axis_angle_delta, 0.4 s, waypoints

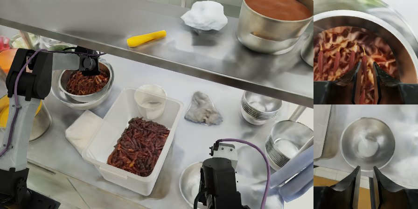R 222 -202 207, 71 16 -68, 21 -98 0, 21. L 597 420 89, 64 32 -70, 45 -89 1, 19. Camera -61 -153 872, 58 23 -78, 37 -93 0

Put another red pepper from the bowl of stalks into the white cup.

right rotation: 0.02 0.84 0.54 0.1; gripper: 2.2
left position: -0.5 0.3 -1.0; rotation: 0.10 0.69 0.71 2.2; gripper: 2.0
